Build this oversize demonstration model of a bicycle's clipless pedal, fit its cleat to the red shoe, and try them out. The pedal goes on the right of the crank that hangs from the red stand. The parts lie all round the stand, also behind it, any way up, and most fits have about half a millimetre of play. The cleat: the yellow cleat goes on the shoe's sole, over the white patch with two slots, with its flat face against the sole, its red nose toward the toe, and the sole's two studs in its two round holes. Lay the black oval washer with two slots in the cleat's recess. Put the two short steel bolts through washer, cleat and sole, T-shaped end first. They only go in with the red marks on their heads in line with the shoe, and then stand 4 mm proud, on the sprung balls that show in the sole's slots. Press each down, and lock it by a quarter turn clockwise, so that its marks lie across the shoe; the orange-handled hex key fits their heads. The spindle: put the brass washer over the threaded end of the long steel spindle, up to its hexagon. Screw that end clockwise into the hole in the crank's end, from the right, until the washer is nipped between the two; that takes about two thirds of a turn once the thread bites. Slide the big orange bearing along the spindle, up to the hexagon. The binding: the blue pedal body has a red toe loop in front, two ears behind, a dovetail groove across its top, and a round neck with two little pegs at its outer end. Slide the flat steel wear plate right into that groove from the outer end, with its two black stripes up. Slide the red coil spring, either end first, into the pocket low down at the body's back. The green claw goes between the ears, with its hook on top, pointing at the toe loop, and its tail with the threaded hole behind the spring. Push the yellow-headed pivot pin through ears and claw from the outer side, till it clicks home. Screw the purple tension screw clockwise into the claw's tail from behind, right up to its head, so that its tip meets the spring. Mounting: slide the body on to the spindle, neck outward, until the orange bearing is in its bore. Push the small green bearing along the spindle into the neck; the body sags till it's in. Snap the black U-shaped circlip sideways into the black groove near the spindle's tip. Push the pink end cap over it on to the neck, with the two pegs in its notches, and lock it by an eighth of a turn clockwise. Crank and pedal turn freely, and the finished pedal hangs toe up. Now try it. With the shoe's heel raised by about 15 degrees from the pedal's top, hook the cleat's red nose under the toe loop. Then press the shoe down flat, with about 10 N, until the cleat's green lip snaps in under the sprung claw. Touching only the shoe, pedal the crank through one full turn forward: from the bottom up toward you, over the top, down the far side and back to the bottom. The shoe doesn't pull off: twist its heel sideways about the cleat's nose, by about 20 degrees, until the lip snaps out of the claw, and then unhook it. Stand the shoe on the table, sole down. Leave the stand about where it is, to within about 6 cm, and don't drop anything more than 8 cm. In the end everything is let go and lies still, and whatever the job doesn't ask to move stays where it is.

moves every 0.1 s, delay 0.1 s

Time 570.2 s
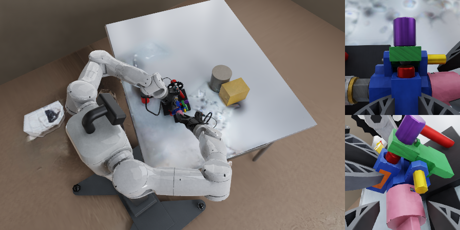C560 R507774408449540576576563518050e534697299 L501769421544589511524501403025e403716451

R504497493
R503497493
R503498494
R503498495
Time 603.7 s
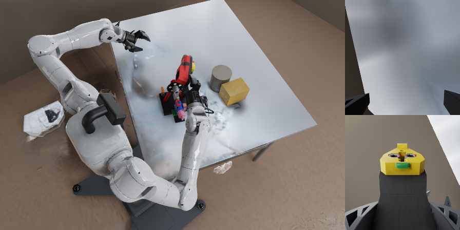C560 R513720431484499599458591494048e506753298 L456738508567567533433573487083e354679434

L509496489500502498500
L509495490
L509496489499501498500
L510495489
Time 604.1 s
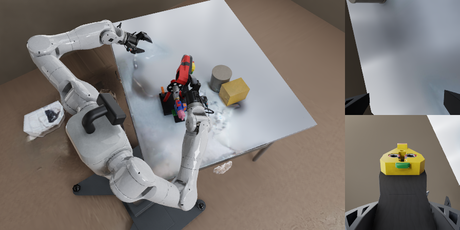C560 R513720431484499599458591494048e506753298 L460737504568566532434574488083e353679434

L509495490500501498500
L509495490
L508496490500501498500
L509495489
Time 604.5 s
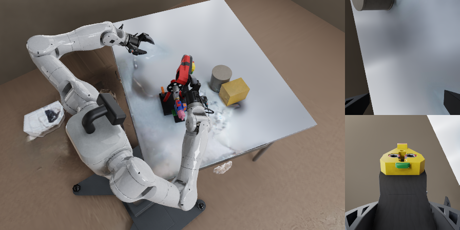C560 R513720431484499599458591494048e506753298 L463736499570564531436576488083e353679434

L509495489500501498500
L510495489
L509495490500501498500
L510495489500501497500e501495499
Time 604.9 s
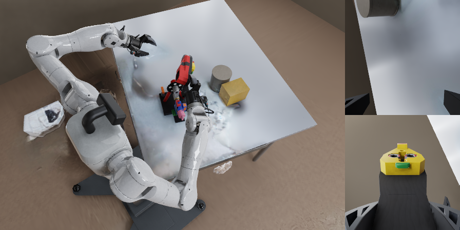C560 R513720431484499599458591494048e506753298 L467734495572563530437577489083e353679433

L510495489e501496500
L507499490499501499500
L508498489
L509497489499501498500
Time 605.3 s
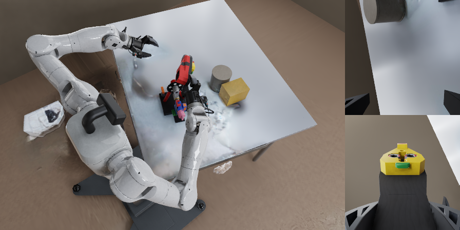C560 R513720431484499599458591494048e506753298 L470733491574561529439579489083e353678433

L510496488
L510495489500501498500
L511495488500502498500
L510495488500501498500
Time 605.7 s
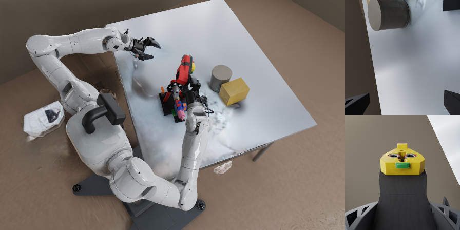C560 R513720431484499599458591494048e506753298 L474732486575560527441580490083e353679434

L510495488500501497500
L509495490
L508496491500501498500
L510495489
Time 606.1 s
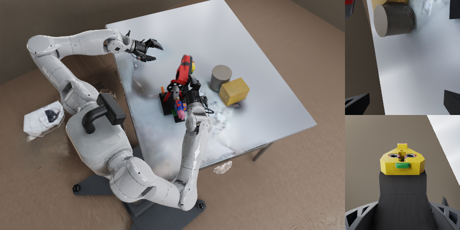C560 R513720431484499599458591494048e506753298 L477730482577558527443581491083e354680434

L510495488499501498500
L510495487499502498500
L510495489500501498500
L510495489500501498500
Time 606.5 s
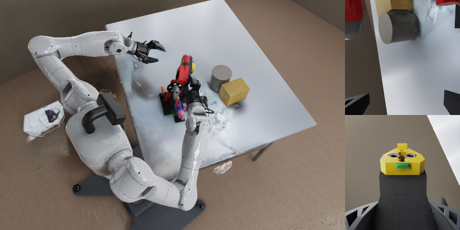C560 R513720431484499599458591494048e506753298 L481729478579556525444582491083e354681435

L510495488500502498500
L509496490
L509496490500501498500
L509495489
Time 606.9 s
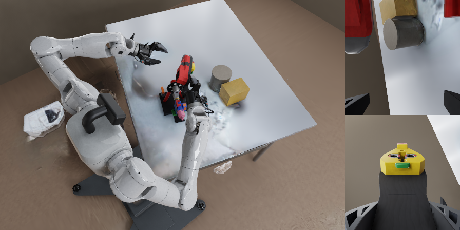C560 R513720431484499599458591494048e506753298 L485728473580555524446583492083e355683436

L510495488499501498500
L510495488499501497500
L510495488e503503503
L510495488500502498500
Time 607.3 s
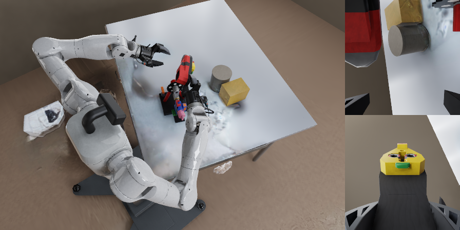C560 R513720431484499599458591494048e506753298 L488726469582553523448585492083e356685438

L509498487
L508499490499501499500
L509497489500501498500
L509497489500501498500
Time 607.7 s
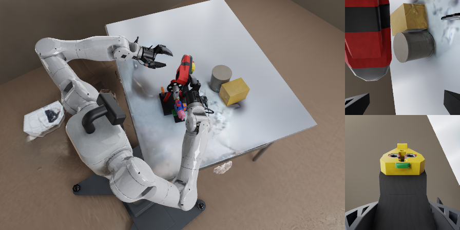C560 R513720431484499599458591494048e506753298 L492724465583551521449586493083e358688439

L510497487499502498500
L510496488
L510496488500501498500
L510495487500501497500
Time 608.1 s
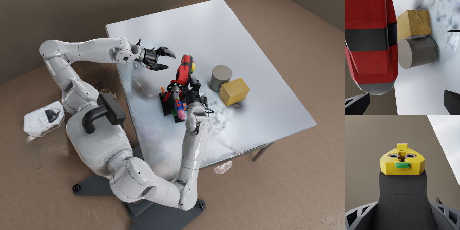C560 R513720431484499599458591494048e506753298 L495724461584550520450586493083e360691441

L510495488
L509495490499501498500
L509494489499502497500
L508495490
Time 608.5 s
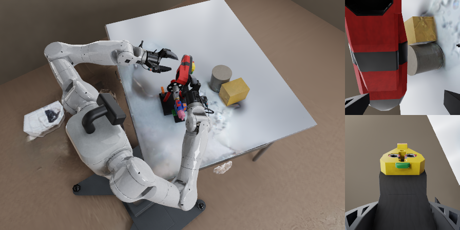C560 R513720431484499599458591494048e506753298 L499722456586548518453588493083e363697443

L508495490500501498500
L508495490
L507496492
L507496492500501498500
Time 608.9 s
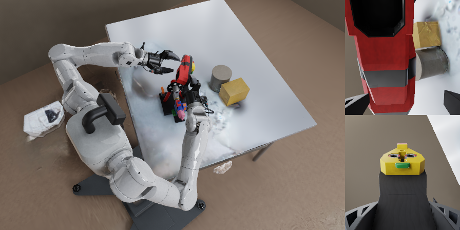C560 R513720431484499599458591494048e506753298 L501721453587546518454589494083e365701444

L506496493
L505498494
L505498494499501499500
L505498494
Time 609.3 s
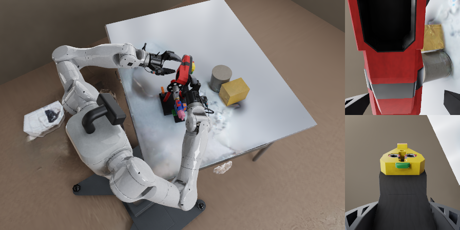C560 R513720431484499599458591494048e506753298 L504720450588545517456589494083e367704445

L504499495
L503499496
L503498496
L503498496
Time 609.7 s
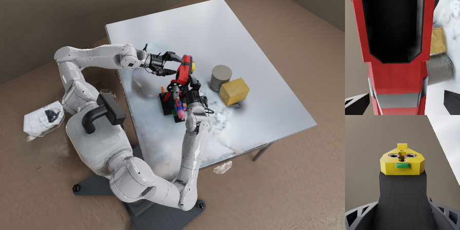C560 R513720431484499599458591494048e506753298 L505719448588544516456590494083e369706446

L503498496500501499500
L503499496
L503500497
L503500496
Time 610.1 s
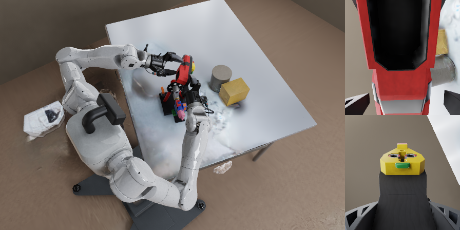C560 R513720431484499599458591494048e506753298 L506719447589544516457590494083e370707446

L503498497500500499500
L502498496
L502499497
L503499497499501499500
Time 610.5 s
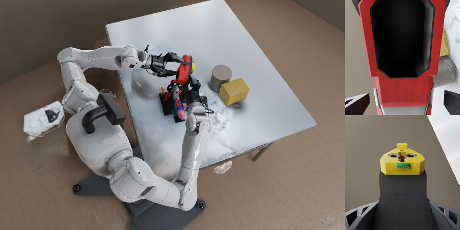C560 R513720431484499599458591494048e506753298 L507719446589543516457590494083e371708447

L503499497
L502500498
hold
hold
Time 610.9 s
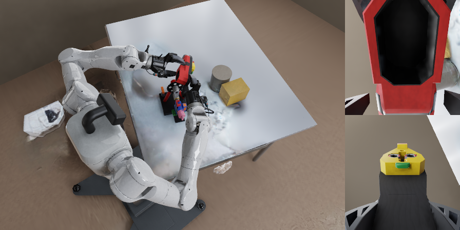C560 R513720431484499599458591494048e506753298 L507718445589543515458590494083e372709447

hold
L504502501
L507503501
L505502501
L505501501500499500500
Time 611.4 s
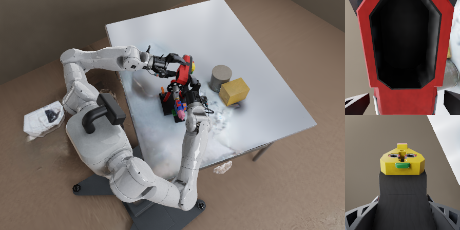C560 R513720431484499599458591494048e506753298 L509719445589543515458590494083e374711447

L506502501
L507503500
L506503501
L505502500
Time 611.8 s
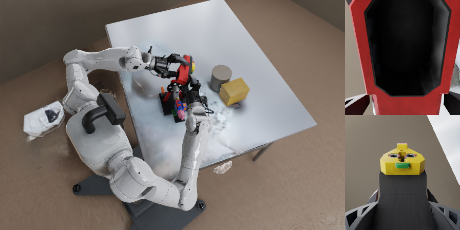C560 R513720431484499599458591494048e506753298 L511720446589543516458590494083e377713448

L505501500
L505501501
L504502501
L503502500
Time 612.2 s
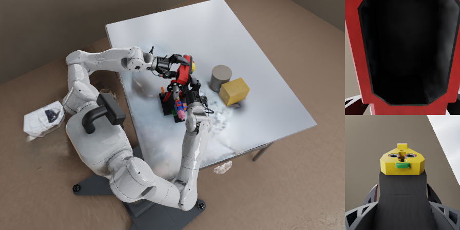C560 R513720431484499599458591494048e506753298 L513721446589543516458590494083e379715448

L503502500
L504501501
L504501501
L504501500
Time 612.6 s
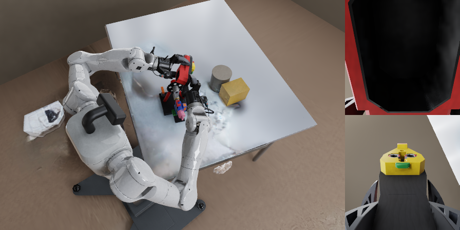C560 R513720431484499599458591494048e506753298 L514722446589543516458590494083e380716448

L503502500
L503502500
L503501500
L503501500
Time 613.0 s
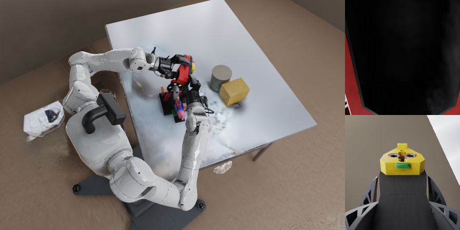C560 R513720431484499599458591494048e506753298 L516722447589543516458590494083e381716448

L503501500
L502501500
hold
L501500500501500500460
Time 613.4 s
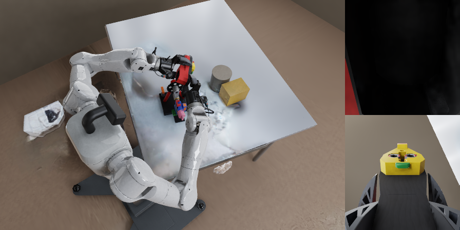C560 R513720431484499599458591494048e506753298 L516723447589543516458590494083e382717448

L501500500501500500460
L500500499500500500460
L500500499500500500460
L500500500500500500460
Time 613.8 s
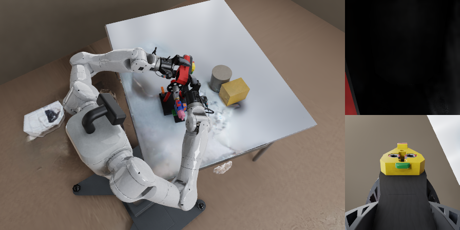C560 R513720431484499599458591494048e506753298 L516723447589543516458590494064e382717448

L500500500500500500460
hold
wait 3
R500500500500500500520
R500500500500500500520
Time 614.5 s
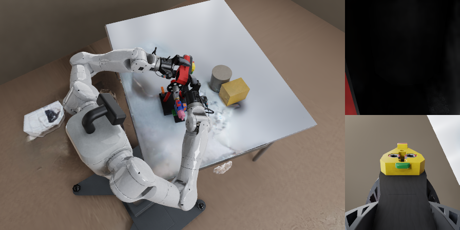C560 R513720431484499599458591494049e506753298 L516723447589543516458590494064e382717448

R500501500500500500517
L500498500
L500498500
L500498500
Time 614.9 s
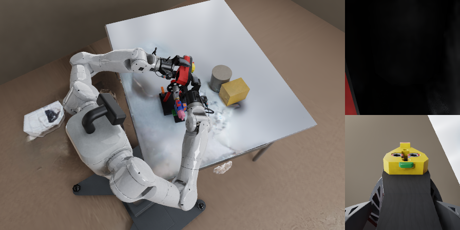C560 R513720431484499599458591494067e506753298 L516723447589543516457590494064e382717448

L500498501
L500498501
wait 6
R501500496
R501500492
R501499489
R501500488
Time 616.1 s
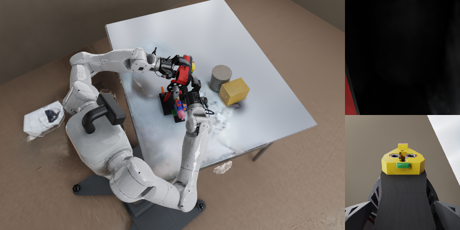C560 R513720429484499599458591494067e505754296 L516723447589543516458590494064e382717448

R502500489e492506495
R502500491e490507498
R501497492
R500498495
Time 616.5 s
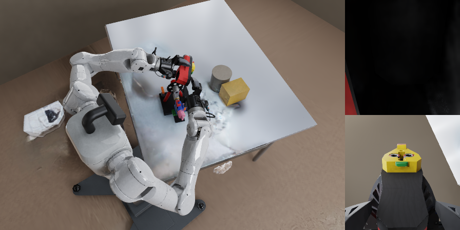C560 R514720425484499599458591494067e503755294 L516723447589543516458590494064e382717448

R500499495
R501499494
R501499494e492505500
R500500494e490507502
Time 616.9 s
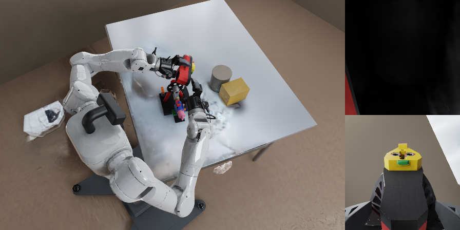C560 R514720423484499599458591494067e502755292 L516723447589543516458590494064e382717448

R500498495
R501498496
R500498496
R500499496
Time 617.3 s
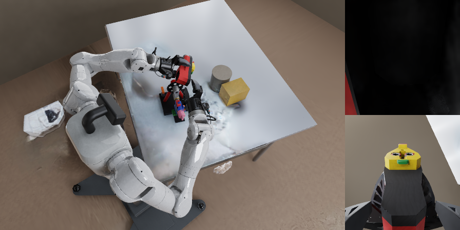C560 R514720421484499599458591494067e500757292 L516723447589543516458590494064e382717448

R500500496e492505502
R500500496e491506503
R500498497
R500498497
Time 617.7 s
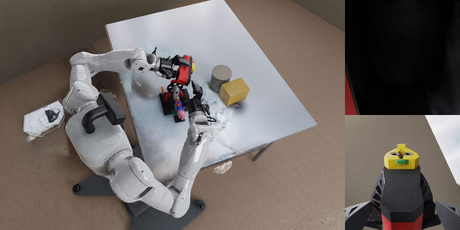C560 R515720420484499599458591494067e498758292 L516723447589543516458590494064e382717448

R500499497
R500499496
R500499496e493504502
R500499496e492505503
